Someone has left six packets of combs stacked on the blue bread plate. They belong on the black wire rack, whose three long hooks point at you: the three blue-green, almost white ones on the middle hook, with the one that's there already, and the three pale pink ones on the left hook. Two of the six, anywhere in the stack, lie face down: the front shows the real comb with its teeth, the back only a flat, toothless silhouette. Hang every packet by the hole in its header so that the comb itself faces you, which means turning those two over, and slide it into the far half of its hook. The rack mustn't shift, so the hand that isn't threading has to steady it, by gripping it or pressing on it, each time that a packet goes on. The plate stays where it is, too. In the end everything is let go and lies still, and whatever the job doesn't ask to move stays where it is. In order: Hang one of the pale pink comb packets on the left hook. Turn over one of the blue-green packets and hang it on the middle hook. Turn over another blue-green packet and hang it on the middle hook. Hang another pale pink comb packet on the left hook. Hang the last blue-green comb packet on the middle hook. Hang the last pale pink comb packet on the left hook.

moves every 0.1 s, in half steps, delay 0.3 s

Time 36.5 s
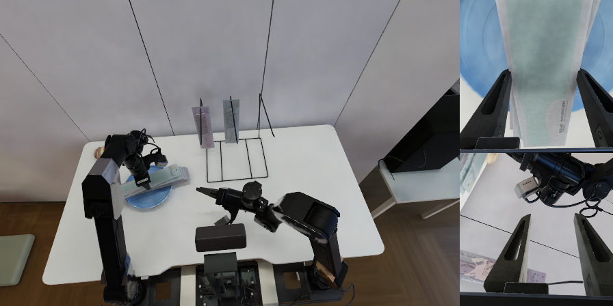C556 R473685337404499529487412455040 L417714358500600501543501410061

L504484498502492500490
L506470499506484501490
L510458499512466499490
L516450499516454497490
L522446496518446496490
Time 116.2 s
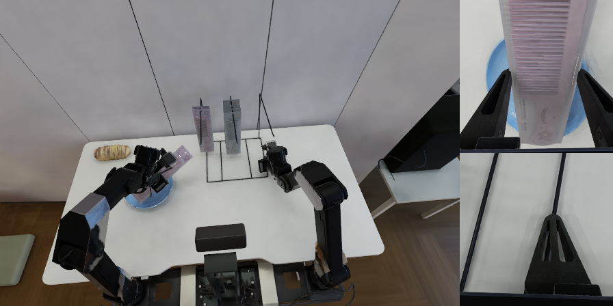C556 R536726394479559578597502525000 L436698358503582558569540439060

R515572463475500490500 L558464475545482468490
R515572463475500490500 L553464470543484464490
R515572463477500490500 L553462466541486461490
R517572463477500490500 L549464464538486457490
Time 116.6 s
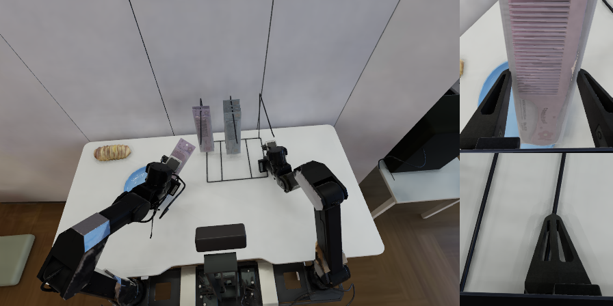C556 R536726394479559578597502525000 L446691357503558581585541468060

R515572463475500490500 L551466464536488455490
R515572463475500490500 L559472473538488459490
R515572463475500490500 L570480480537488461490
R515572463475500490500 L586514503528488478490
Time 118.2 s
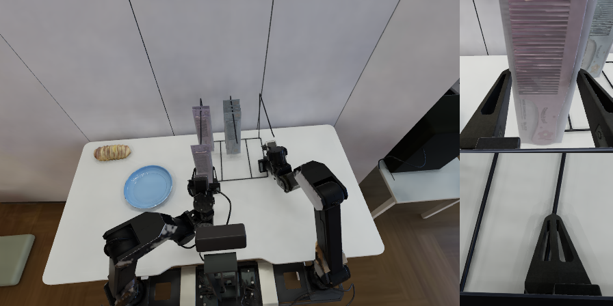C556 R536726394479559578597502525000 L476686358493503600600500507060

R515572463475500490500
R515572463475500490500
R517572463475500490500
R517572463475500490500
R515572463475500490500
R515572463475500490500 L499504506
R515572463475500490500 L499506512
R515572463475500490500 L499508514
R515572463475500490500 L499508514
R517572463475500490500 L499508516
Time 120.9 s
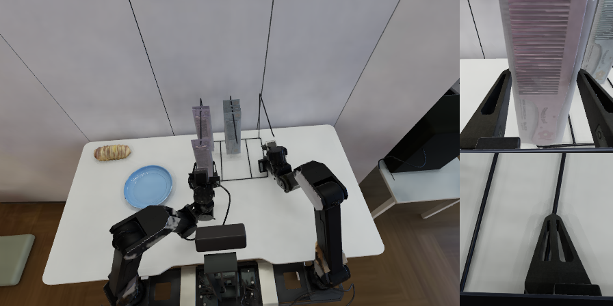C556 R536726394479559578597502525000 L476688365494503600600499506060

R517572463477500490500 L495504530
R515572463475500490500 L497500538
R515572463475500490500 L494500546
R517572463475500490500 L494502550
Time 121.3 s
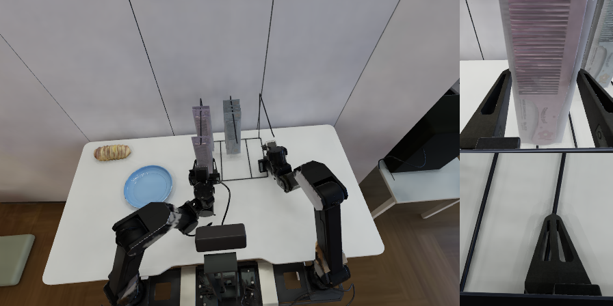C556 R536726394479559578597502525000 L476689368493503600600499507060

R515572463475500490500 L493504554
R515572463475500490500 L493504554
R515572463475500490500 L493504554
R515572463475500490500 L493504554
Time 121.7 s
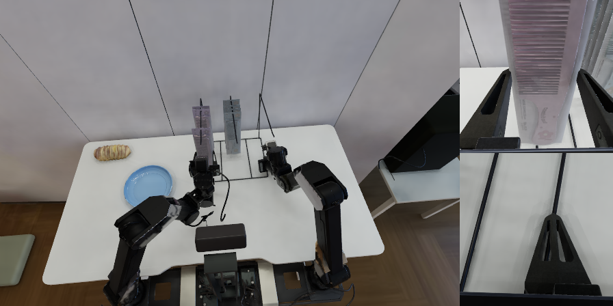C556 R536726394479559578597502525000 L475688378493503600600499507060

R517572463475500490500 L494504552
R517572463475500490500 L494504548
R515572463475500490500 L497504536
R515572463475500490500 L498504526
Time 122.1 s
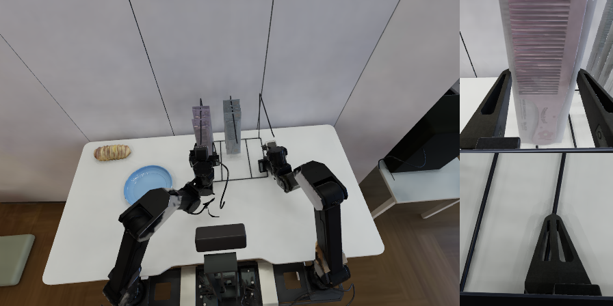C556 R536726394479559578597502525000 L475688388493503600600499507060

R515572463475500490500 L499504512
R517572463475500490500 L500504504
R517572463475500490500
R515572463475500490500
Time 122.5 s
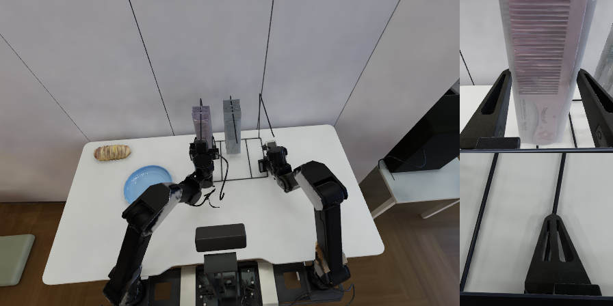C556 R536726394479559578597502525000 L474688394493503600600500507060

R515572463475500490500
R515572463475500490500
R517572463475500490500
R515572463475500490500
R515572463475500490500 L500500498500500500523
R515572463475500490500 L500502496500500500523
R515572463475500490500 L504500478500500500520
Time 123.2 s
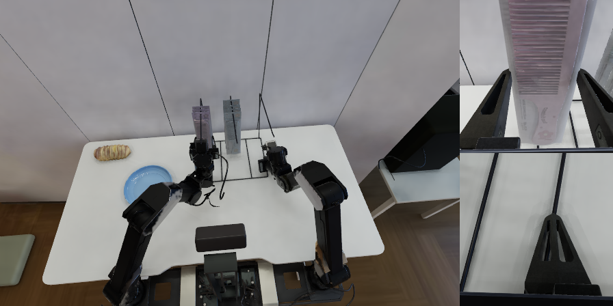C556 R536726394479559578597502525000 L474688394493503600600500507060

R515572463475500490500 L507500462
R510536483475500490500 L512500427
R502500500475500490500 L517494399
R502484498481500492500 L514494385
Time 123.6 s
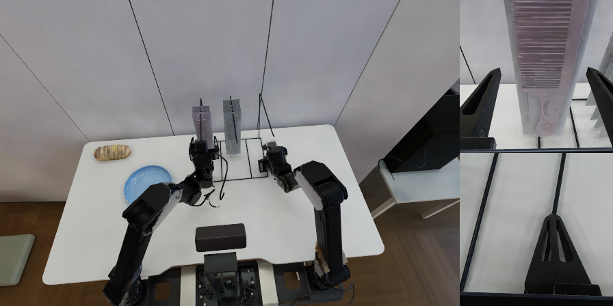C556 R536726394479559578597502525000 L473688394492503600600500508082

R504466498492500495500 L508492384
R516444475 L499492394
R528422456 L496494403
R539424441 L494494431
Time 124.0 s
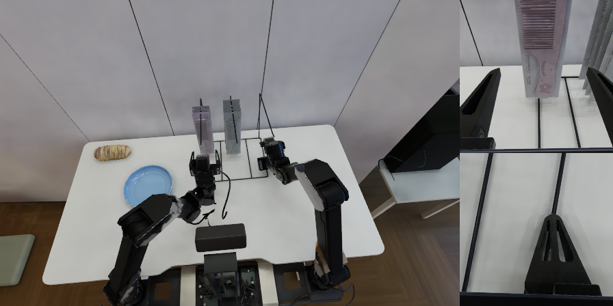C556 R537725393482569570597500525000 L475690376491504600600501509083

R544444437 L494496451
R535468449 L496496476
R523482464 L499498488
R512494481 L501496494
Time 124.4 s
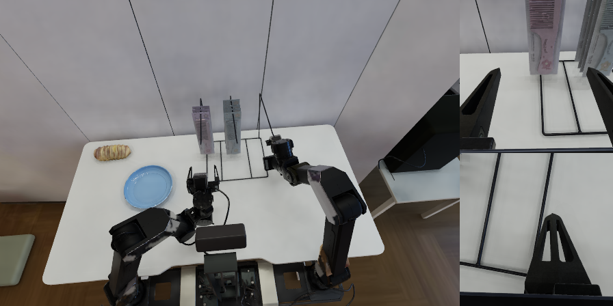C556 R542712385482568571597500525000 L474690361492504600600501508083

R507500493 L500498496
R504502498 L500498496
R504502498 L500500496
L500500496
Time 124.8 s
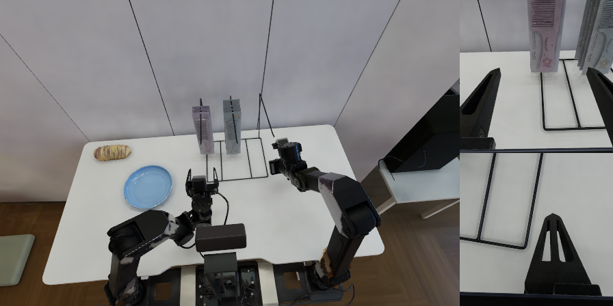C556 R545709380482568571597500525000 L474690359492504600600501508083

hold
hold
hold
hold
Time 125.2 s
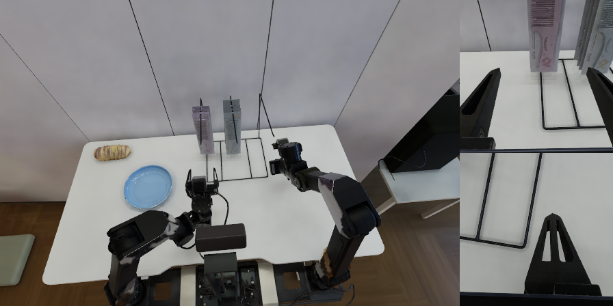C556 R546709380482568571597500525000 L474690358493504600600500507083

hold
hold
hold
hold
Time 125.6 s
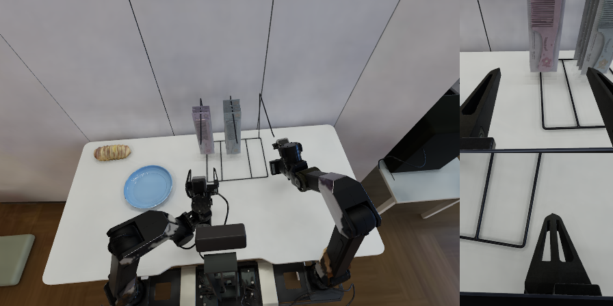C556 R546709380482569570597500525000 L474690358493504600600500507083

hold
hold
hold
hold
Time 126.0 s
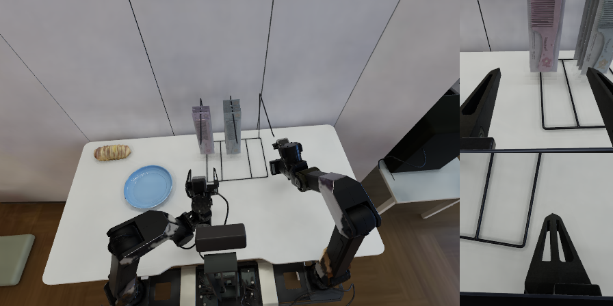C556 R546709379482569570597500525000 L474690358493504600600500507083

hold
hold
hold
hold
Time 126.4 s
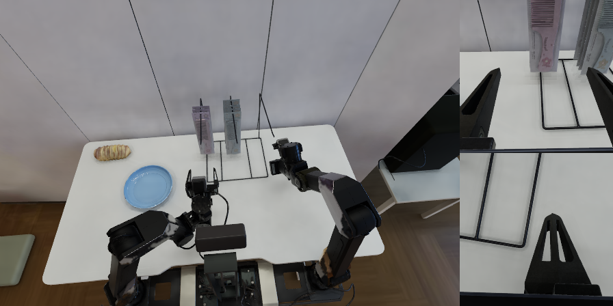C556 R546709379482569570597500525000 L474690358493504600600500507083

done
